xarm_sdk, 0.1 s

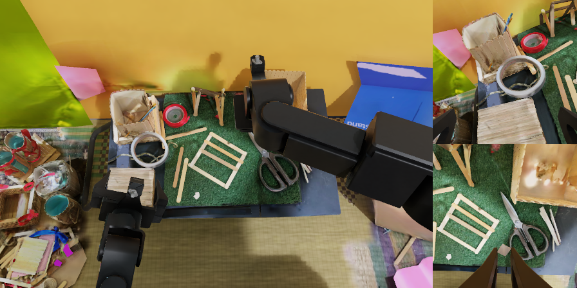R 548 -37 188, 28 -2 -96, 4 -100 3, 12. L 446 226 117, 93 0 -36, -11 -94 -31, 99. Camera 174 66 846, 44 -2 -90, -3 -100 2
right.set_servo_cartesian([547.8, -37.3, 187.6, 178.2, -15.9, 3.1])
right.set_gripper_position(106)
left.set_servo_cartesian([446.3, 226.1, 117.5, -139.0, -61.8, -44.3])
left.set_gripper_position(843)

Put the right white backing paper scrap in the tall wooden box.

right.set_servo_cartesian([574.2, -65.6, 196.1, 178.0, -16.5, 0.2])
right.set_gripper_position(88)
left.set_servo_cartesian([446.3, 226.2, 117.3, -139.1, -61.8, -44.2])
